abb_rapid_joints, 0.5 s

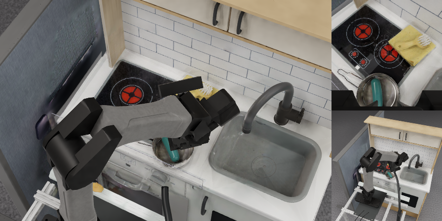R joints -30 95 63 -44 -34 -67, 310 -108 69, 45 39 -80, 66 -75 0, 35. Camera -288 -357 1234, 48 23 -85, 44 -90 0
MoveAbsJ [-30.1,95.5,62.9,-44.0,-34.3,-67.0], vmax, fine, tool0;
g_MoveTo 35.0;

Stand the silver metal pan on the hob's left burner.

MoveAbsJ [-33.5,102.5,68.0,-44.8,-39.4,-72.4], vmax, fine, tool0;
g_MoveTo 35.6;
